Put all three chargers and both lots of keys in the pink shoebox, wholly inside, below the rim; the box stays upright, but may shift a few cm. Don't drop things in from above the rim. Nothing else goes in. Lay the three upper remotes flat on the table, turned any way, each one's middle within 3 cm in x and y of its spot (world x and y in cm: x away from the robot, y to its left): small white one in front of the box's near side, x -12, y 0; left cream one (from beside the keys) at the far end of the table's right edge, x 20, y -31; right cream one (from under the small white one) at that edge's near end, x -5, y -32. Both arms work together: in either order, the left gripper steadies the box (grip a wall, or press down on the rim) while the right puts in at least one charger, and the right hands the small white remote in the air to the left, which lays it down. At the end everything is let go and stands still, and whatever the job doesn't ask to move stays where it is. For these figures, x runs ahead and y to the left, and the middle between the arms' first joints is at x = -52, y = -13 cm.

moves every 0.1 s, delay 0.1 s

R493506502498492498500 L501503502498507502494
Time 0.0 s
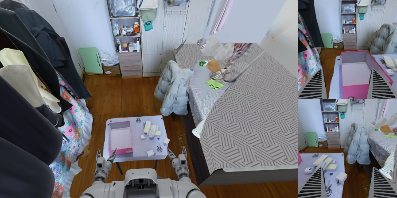C548 R552770369498537593600500503119e537721208 L420771366496536593600500504119e425719203

R487511504496484495500 L501505503495514504494
R479516506495477493492 L504506505493520506487
R475519507495473492492 L506506507492524507490
R474520509494471492491 L507507508492526507486
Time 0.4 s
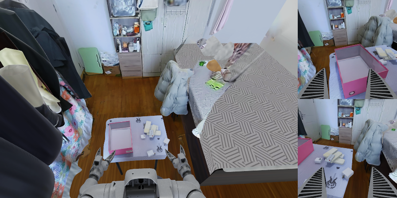C548 R546775370478543587596493528112e549729212 L419774366513544589598506482105e413721207

R474520509494470492495 L506508508492526508490
R475519510494470491492 L505508509492526508486
R476519510494470491495 L505508509491527508491
R477518510495470491492 L503508508491527508486
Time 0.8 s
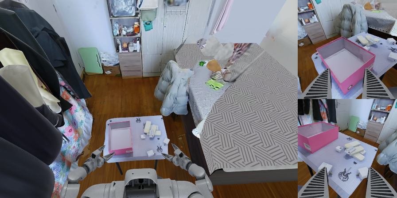C548 R535784372450555566574488566101e576741230 L422778368539558572583510446085e389724223

R479518511495470490495 L502507508492527509490
R477518511495470490492 L501506509492526509486
R480516512496470490495 L501506509492526509490
R482515514496471490492 L501505509493526508487
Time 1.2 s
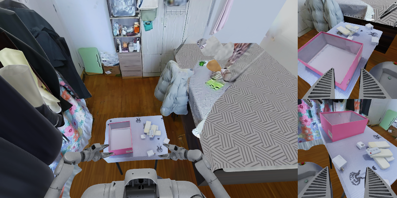C548 R524794372435567535537488592090e597742260 L423783370554571544556508418065e368715248

R484514517496471490494 L500504509493525508491e482451572
R488509521498472490492 L499502509495520507491e491453562
R489505526499472490495e493496590 L498502507496517507495
R491502529500475491495e483502579 L499501506497513505494
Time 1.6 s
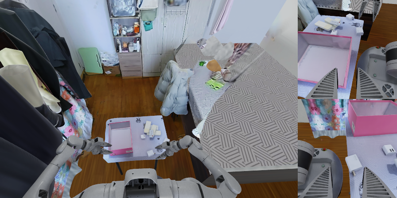C548 R515805370435576500497497600079e604739291 L424786371558580518527502404049e361699273

R490499529501478493500e476504571 L498498508498510504500
R489495529502483495500e480497557 L498497505499506502500
R489495522501488497500 L497495506
R496494517502494498500 L500498502e499508498
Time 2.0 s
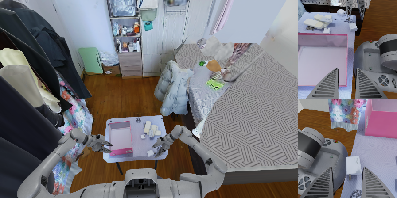C548 R510809374445581480469502595076e596739314 L423787373556583508515499401045e362690285

R499493513503499500500 Le498508497
R500498504 L501495505
L500498502
hold
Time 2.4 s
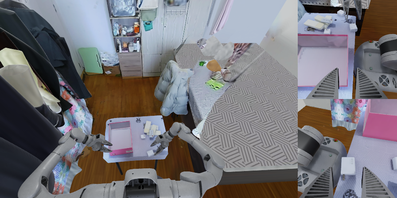C548 R509807378447582480466501594076e595738319 L423786373556582508515500401045e361691285

hold
hold
hold
hold
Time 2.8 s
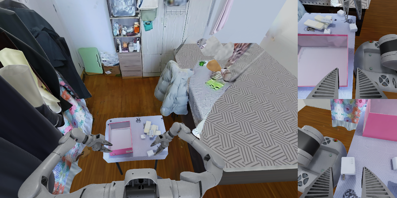C548 R509807378447582480466501594076e595738319 L423786373556582508515500401045e361691285

hold
R494510499500499499491 L504509500
R488519498500498499491 L509517500
R486520498500499500495 L512517502501500500492e500506506
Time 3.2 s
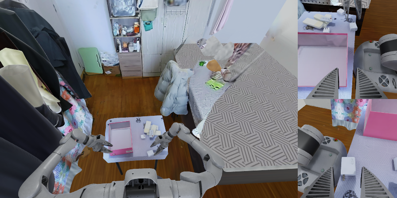C548 R508810377447582480465501594068e594738319 L424790373556582507516498401045e361691286

R488517499e500496505 L512515506502500500492e500510506
R491515496e503492506 L509511508502500500495
R495506505 L506506510
R497503503 L503501508e499513498
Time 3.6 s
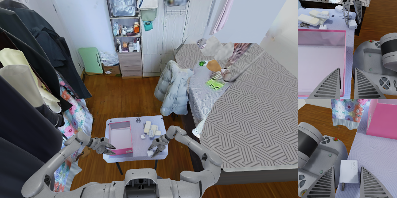C548 R503817376447583479464501593066e593739320 L429797372556582507515498401036e361694289

R498501500 L501496507e499511496
R499500501500500500470 L502498501501499499464
R500500501500500500470 L500500501501500500464
R500500500500500500490 L500504497499500500487
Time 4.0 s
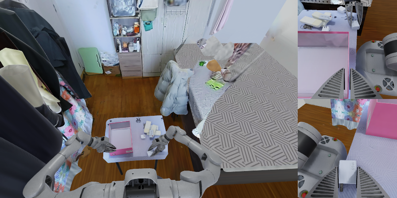C548 R503817376447582480464500593046e593739320 L429796375556582509516500401008e361697288

R500500500500500500492 L500502498
R500500500500500500492 L499501498
R500500501500500500492 L499501498
L499501498
L499501498
L499502498
L499502498
L499501498
L499501498
L499501498
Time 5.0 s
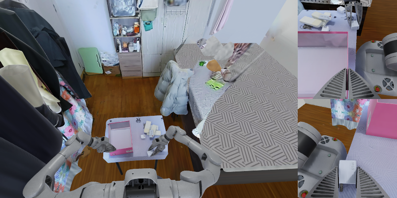C548 R503817376447582480465500593045e593739320 L429797375556582509516500401002e361697288

L499501499
R500483501
R501467502
R484456515500507500490
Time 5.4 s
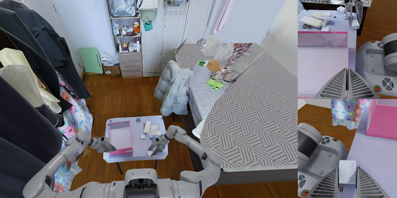C548 R503814376448583479464501593045e593738322 L429797374556582509516500401002e361697288

R469455525500513500490e498484522
R458454529501515501490e491485528
R459454534502515500490
R456456531501515500490
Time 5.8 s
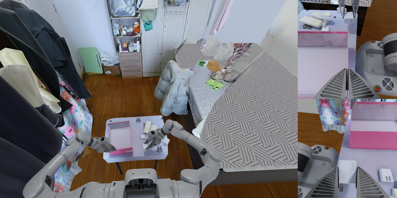C548 R491797386445583489483501598045e591733329 L429797374556582509516500401002e361697288

R454455530500515501490
R453456529500515501490
R452458530501515501490e456491535
R450465532500517501490e447493532
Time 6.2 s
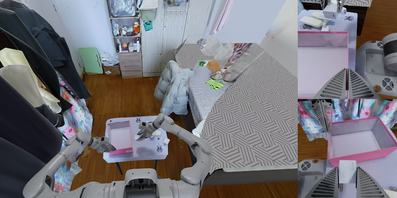C548 R474781398444583502506501600045e576731342 L429797374556582509516500401002e361697288

R450471535500518501490
R447493531500517501490
R450510536501518499490
R454529534500518499490e448503506
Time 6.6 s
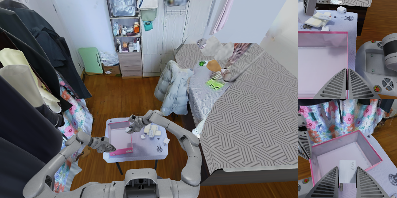C548 R455775411446582517530501595045e557728351 L429797374556582509516500401002e361697288

R455542529500516500490e447514496
R459549519499512501490
R464555513498511501490
R469553515499511501490
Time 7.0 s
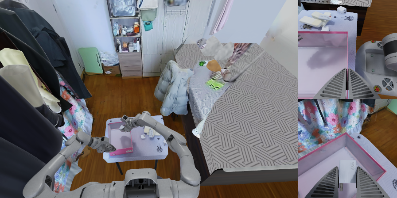C548 R439791424451582529550500586045e538731350 L429797374556582509516500401002e361697288

R469550512498510501490
R476541509499508500490e466500490
R481533507500506500490
R489521504
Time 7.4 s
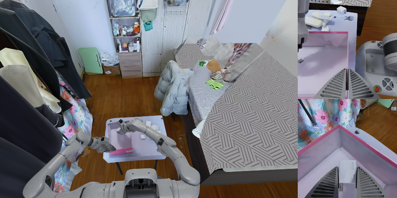C548 R429810429455583534562500579045e524734344 L429797374556582509516500401002e361697288

R495515502
R499510500500500500514
R501505499499500500511
R500502499500499500508
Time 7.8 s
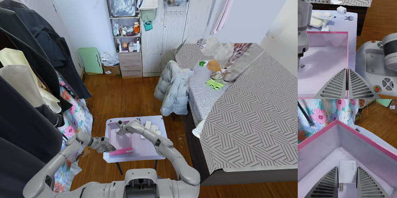C548 R427815430455582535563501578051e520733343 L429797374556582509516500401002e361697288

hold
hold
hold
hold
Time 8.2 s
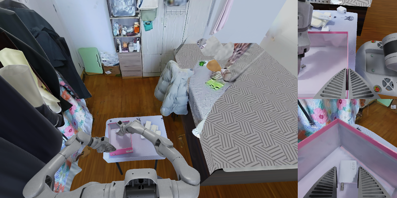C548 R427816430455582535563501578054e520733343 L429797374556582509516500401002e361697288

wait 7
R504484498
R508467496500498499500
R516458493499494498500
R523453496500491498500
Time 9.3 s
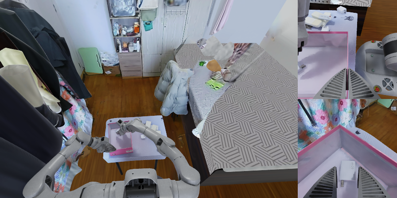C548 R429808428455583534560500580054e524732345 L429797374556582509516500401002e361697288

R531446498501488497500
R535442497501487497500
R545447496501483495505
R554454494501480494505e563446522
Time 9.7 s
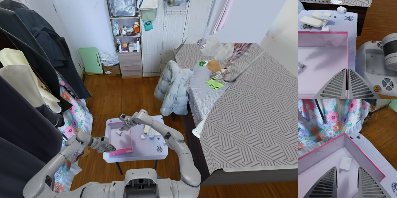C548 R440789424453585524543499590055e539723354 L429797374556582509516500401002e361697288

R566470501504478494505
R569485501504476495500
R570499497503475494500
R567504496503475494500
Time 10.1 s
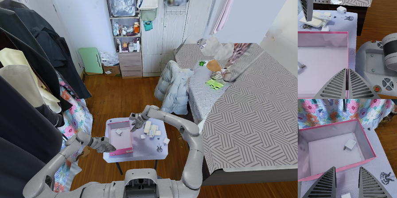C548 R466784420455589508508495600060e563707358 L429797374556582509516500401002e361697288

R564509493503475495505
R564513493503476495505e529500486
R565515493502476494506e522503488
R565520489500476494500
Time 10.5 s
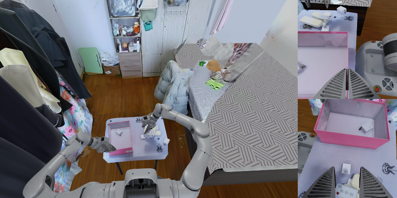C548 R492789416463593496469492595064e578703354 L429797374556582509516500401002e361697288

R565521489501476494500
R565521489501475494500
R563521488500475494505
R562521488501476494505
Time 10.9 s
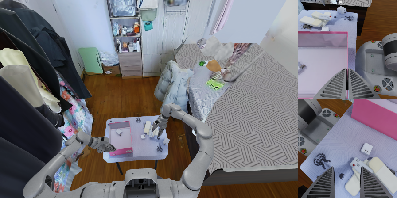C548 R518797411475596485436495577067e582705351 L429797374556582509516500401002e361697288

R552518489501480495500e502497499
R544515491500484496500e500495501
R529503502502488498500
R521503502502491498500
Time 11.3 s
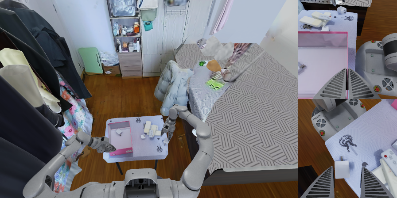C548 R539805406487597480417501556070e583706350 L429797374556582509516500401002e361697288

R510501501501496499500
R502500502e499495502
R500499502e498495502
R496494506
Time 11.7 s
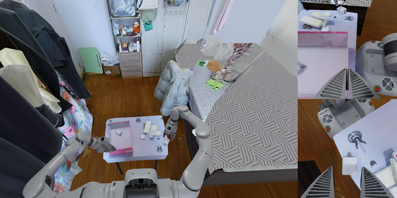C548 R544807406491598480414502550070e583705350 L429797374556582509516500401002e361697288

R495496505
R495496504
R497497502
R499498502
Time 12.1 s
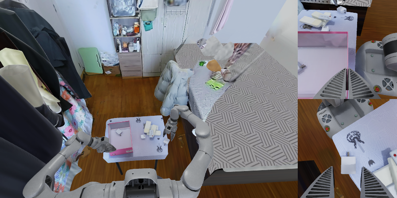C548 R544806407490598480414502551070e583705351 L429797374556582509516500401002e361697288

hold
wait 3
R499511497500502500496 L500496499
R498522494500503500500 L500491499
R501527490 L500491504e499512498
